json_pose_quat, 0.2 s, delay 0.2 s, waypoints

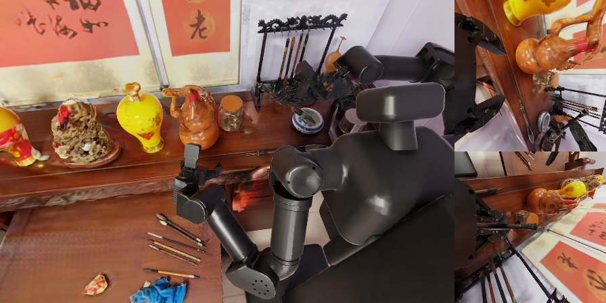R 456 126 487, 53 56 -64, 84 -45 31, 13. L 271 442 351, 76 -31 -57, -36 -93 2, 103. Camera -285 424 1173, 58 -7 -81, -12 -99 0
{"right": {"position": [0.456, 0.126, 0.487], "rotation": [0.085, -0.742, -0.518, -0.417], "gripper": 0.013}, "left": {"position": [0.271, 0.442, 0.351], "rotation": [0.093, 0.871, -0.161, 0.455], "gripper": 0.103}}

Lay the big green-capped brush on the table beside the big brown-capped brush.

{"right": {"position": [0.441, 0.123, 0.450], "rotation": [0.065, -0.738, -0.573, -0.352], "gripper": 0.000}}
